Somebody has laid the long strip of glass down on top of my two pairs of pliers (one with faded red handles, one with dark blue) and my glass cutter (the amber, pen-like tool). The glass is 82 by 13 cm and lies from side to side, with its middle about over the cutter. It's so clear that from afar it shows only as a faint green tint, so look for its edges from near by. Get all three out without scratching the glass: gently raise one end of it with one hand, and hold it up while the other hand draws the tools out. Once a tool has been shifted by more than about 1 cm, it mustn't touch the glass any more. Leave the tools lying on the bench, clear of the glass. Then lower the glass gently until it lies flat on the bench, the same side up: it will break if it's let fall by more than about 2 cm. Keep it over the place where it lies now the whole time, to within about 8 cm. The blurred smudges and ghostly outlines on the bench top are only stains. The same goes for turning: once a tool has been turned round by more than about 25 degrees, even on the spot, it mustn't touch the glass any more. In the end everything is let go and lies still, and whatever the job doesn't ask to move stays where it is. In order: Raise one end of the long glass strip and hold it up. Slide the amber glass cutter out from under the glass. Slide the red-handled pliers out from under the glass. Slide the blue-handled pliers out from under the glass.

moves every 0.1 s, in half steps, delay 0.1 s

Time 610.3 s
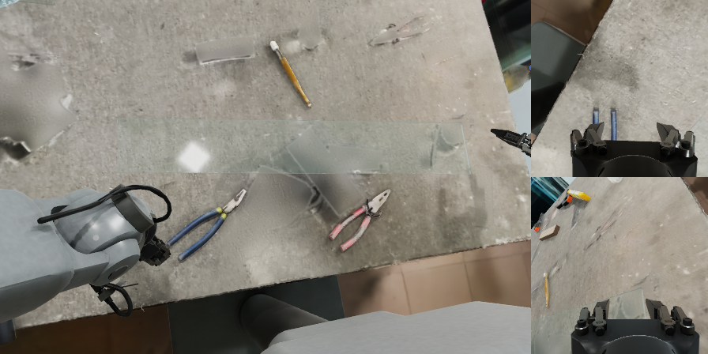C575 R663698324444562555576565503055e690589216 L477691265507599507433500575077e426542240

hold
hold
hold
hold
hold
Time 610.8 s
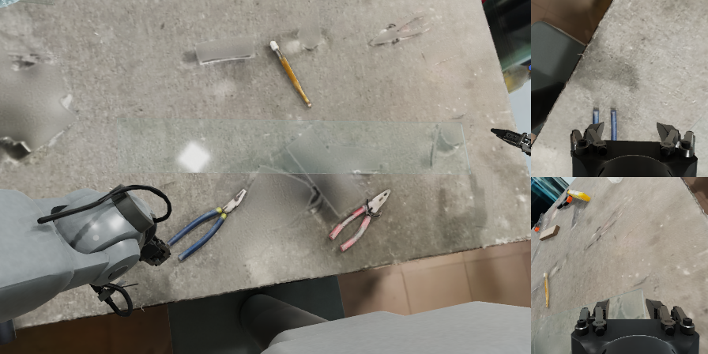C575 R663698324444562555576565503055e690589216 L477691265507599507433500575077e426542240

hold
hold
hold
hold
hold
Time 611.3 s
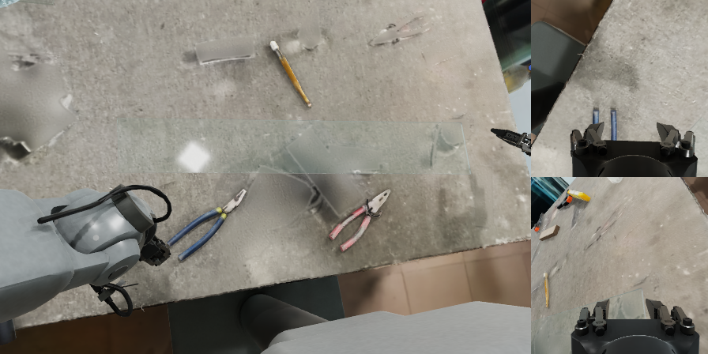C575 R663698324444562555576565503055e690589216 L477691265507599507433500575077e426542240

done
